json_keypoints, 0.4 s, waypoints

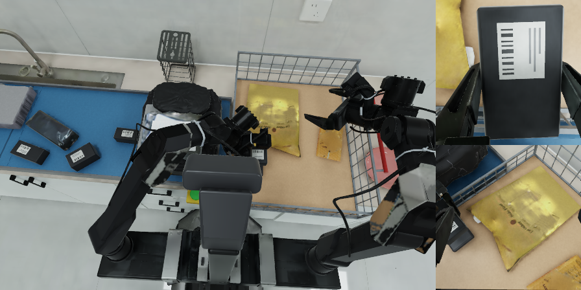R 357 -255 350, 58 64 -50, 74 -67 -1, 106. L 286 -91 135, 2 -52 -85, -100 -1 -2, 62. Camera -41 2 936, 41 3 -91, 6 -100 0
{"right": {"points": [287.6, -332.0, 410.3, 310.3, -212.6, 350.3, 403.7, -297.1, 349.6]}, "left": {"points": [282.9, -28.3, 237.3, 245.0, -91.5, 134.2, 326.7, -90.6, 136.0]}}

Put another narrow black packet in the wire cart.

{"right": {"points": [287.5, -331.9, 410.2, 310.3, -212.5, 350.2, 403.7, -297.1, 349.7]}, "left": {"points": [284.3, -26.1, 180.4, 259.3, -85.8, 76.8, 305.2, -86.8, 76.4]}}
